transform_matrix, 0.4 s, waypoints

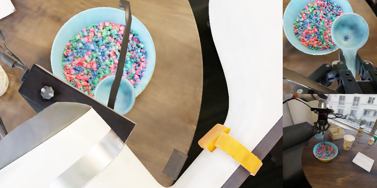R 604 132 126, -36 -34 -87, -65 76 -3, 21. Camera 571 235 816, -6 -18 -98, -95 31 0
matrix: -0.667 -0.655 -0.355 0.604 -0.559 0.755 -0.342 0.132 0.493 -0.030 -0.870 0.126; gripper: 0.021

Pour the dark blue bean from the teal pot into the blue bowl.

matrix: -0.765 -0.464 -0.447 0.585 -0.402 0.886 -0.232 0.077 0.504 0.002 -0.864 0.125; gripper: 0.000
